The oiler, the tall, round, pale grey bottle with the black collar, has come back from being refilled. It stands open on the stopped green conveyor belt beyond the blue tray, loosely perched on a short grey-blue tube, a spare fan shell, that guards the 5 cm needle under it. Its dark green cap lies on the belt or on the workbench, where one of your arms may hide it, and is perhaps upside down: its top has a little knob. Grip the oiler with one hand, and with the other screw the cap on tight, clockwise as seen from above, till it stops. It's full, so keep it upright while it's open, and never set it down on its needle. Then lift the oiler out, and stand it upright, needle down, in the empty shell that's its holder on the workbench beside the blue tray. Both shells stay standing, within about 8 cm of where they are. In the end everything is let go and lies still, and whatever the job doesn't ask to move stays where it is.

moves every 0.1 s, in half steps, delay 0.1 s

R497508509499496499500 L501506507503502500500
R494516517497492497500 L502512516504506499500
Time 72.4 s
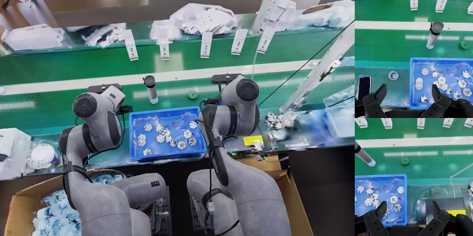C561 R541700377495589545600502507088e543649227 L427699366496588546599499511089e464649220

R488534538496484496500 L504528535513514496500
R483548560493474493500 L509540554518520493500
R483548560493476493500 L513542555518520490500
R483554568490472493500 L517546559520522489500
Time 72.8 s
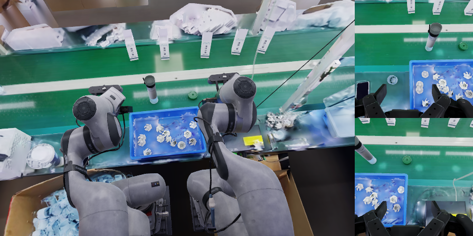C561 R539706381493591542599500515088e545643234 L427704370499586551600498505089e461647222

R485552575491470492500 L519546564520524489500
R485552584490468490500 L519550569523526489500
R491540569491476492500 L516540555518520490500
R491542572491474492500 L515542556518520490500
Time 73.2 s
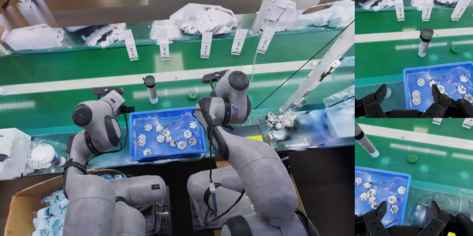C561 R536715389490593536596499529088e548634247 L429711379509581558600493493089e450642226

R491544578493472490500 L513542561520522491500
R488550584491468489500 L512546568523524491500
R489540571494476492500 L510538555517518491500
R488544575491474492500 L512542556517518491500
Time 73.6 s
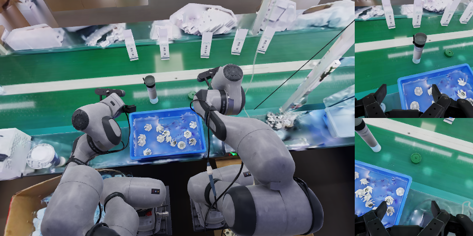C561 R534721396490594532592496539088e549628261 L430716385518575564598491483089e439638233

R486546579491472492500 L510542561518520493500
R484550585491468492500 L509544568523522491500
R486540574494476494500 L506534557517518494500
R486544576494476494500 L505534561517518494500
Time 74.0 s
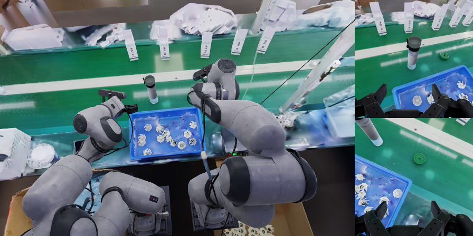C561 R531730406490596525585495553088e547623279 L433725393529567568595489470089e420638244

R485548581493474493500 L502534566518518493500
R482552586493470493500 L501540574523522491500
R486542574494476494500 L505530561517518491500
R485546578494476494500 L509528562518518490500
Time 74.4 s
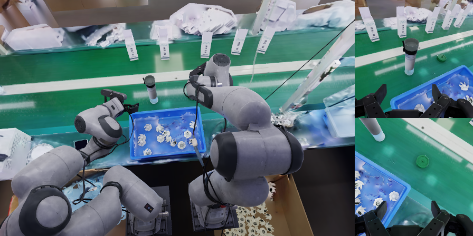C561 R529737414490598520577495563088e542622294 L433732401537562569591490460089e403643255

R485548581494472492500 L509526565523520489500
R482552589494470492500 L508532572525522489500
R486542574496476493500 L509522559523518489500
R485546575493476493500 L510524564524518487500
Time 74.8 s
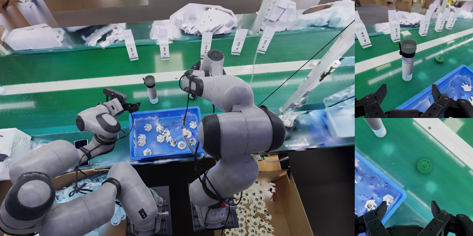C561 R526744422492598516569494572088e536624306 L434737407545557569587490451089e391651263

R485548578490472493500 L510528566525520489500
R481552582490468493500 L509536573527522487500
R482542569491476494500 L510528564521518487500
R479546572491476494500 L515530565523520486500
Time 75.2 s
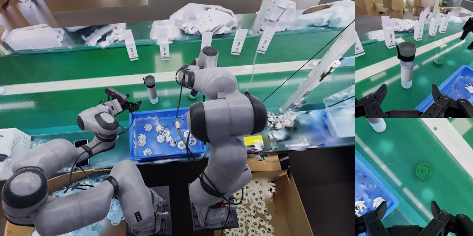C561 R524753432494599511558494581088e529629321 L435744415554548569581493442089e380666271

R478550574489472494500 L515534568524522484500
R476550578489470494500 L512540571525524486500
R482542569491476497500 L509534562521520487500e462616544
R485540564491480497500 L510532558518518487500e472608543
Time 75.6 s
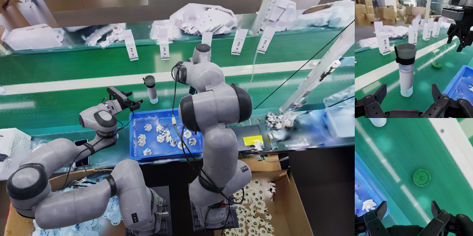C561 R522759439497600506548496588088e524635330 L437748422562540568575495434089e374678276

R488534555493482499500 L510528552517516489500
R489526551494482500500 L507526547515516490500
R489520545494484500500 L505524541514514491500
R489516540496486501500 L503522537511512494500
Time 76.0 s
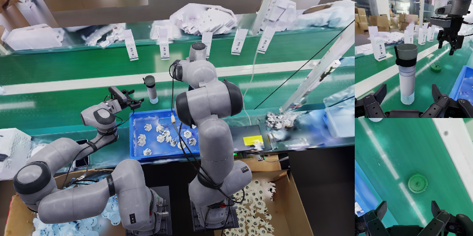C561 R520765446500600503540497592088e521641339 L438752427568533565570497428089e371689281

R489510534496490501500 L503518531510510496500
R492506526497492503500 L503514525507506496500
R493504524497492503500 L503514523507506496500
R493502521496492501500 L503516520506506497500
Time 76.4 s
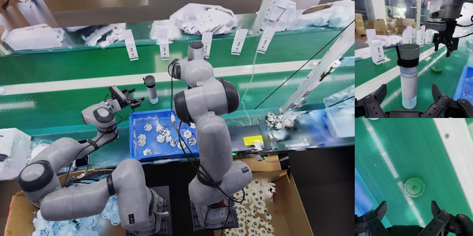C561 R519768450501600502536498593088e519645343 L438754431571529564567498426089e370695283

R493504521496492501500 L503518520506508497500e499528521
R493504524496492501500 L503518520506508497500
R496502518497494503500 L503516517506506497500
R499500516 L503512514503504497500
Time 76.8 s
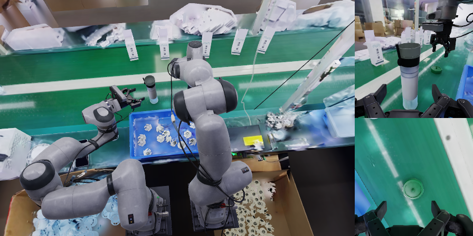C561 R518770451501600501533499594088e519647345 L439756433573527563565500424089e370698285

R500496511 L503508511
R497492509 L503506508
R496492507 L501506507
R496492507 L501506507
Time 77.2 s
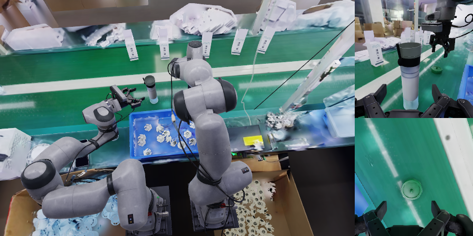C561 R519770452501600501533499595088e519648345 L439756433573527563565500424089e370699285

R497494506 L500506506
R499496504 L500506506
L500502503
hold
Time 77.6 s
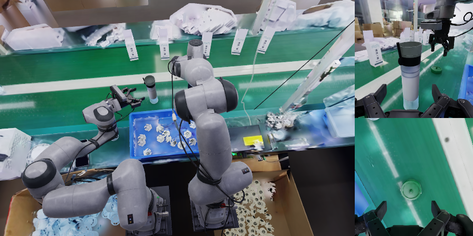C561 R518769453500600500532500595088e520648346 L439757434574526562564500423089e370700286

hold
hold
hold
hold
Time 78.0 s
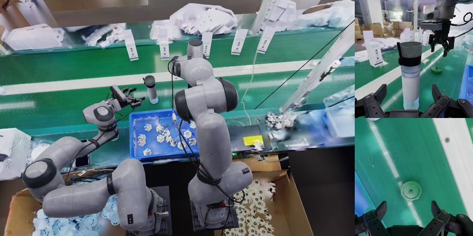C561 R518770453500600500532500595088e520649346 L439757434574526562564499423089e370700288

hold
R503514500 L510506510
R503528500 L520512520
R506556500 L538522538
R509578503 L554530556
R510590507 L561534566
R509592508 L561532569
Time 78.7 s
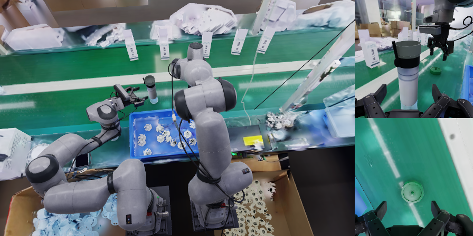C561 R519778452500600498532502595088e519652349 L446760438576526560562499422089e371702293

R507566510 L543524553
R503554511 L529518545501494501500
R500544514 L516514535501494501500
R499538513 L510514530501494501500
